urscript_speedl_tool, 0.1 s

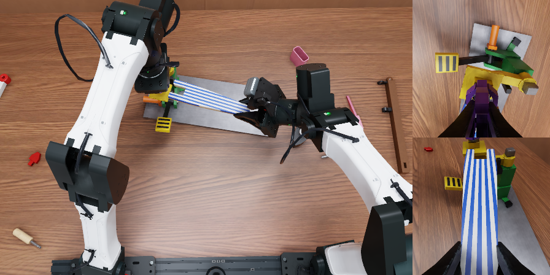R 84 746 326, -81 52 28, 31 -2 95, 30. L -108 707 374, 1 99 10, -4 -10 99, 9. Camera 912, 0 95 33, 100 0 0

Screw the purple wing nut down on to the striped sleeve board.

speedl(in_tool([0.000, 0.000, 0.000, 0.00, 0.00, 0.00]), a=5) # right
rq_move(255) # right
speedl(in_tool([0.000, 0.000, 0.000, 0.00, 0.00, 0.00]), a=5) # left
rq_move(255) # left
